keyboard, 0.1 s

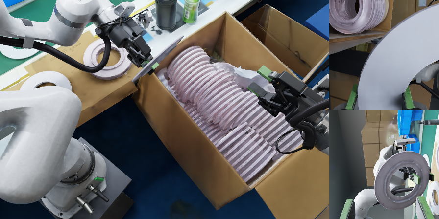R 232 547 340, -71 -2 71, -1 100 2, 72. L -39 673 455, 67 36 -65, 28 -93 -23, 49. Camera 863, 0 91 42, 100 0 0

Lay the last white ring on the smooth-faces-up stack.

L> a14 r1 w1 i1 j2 x39
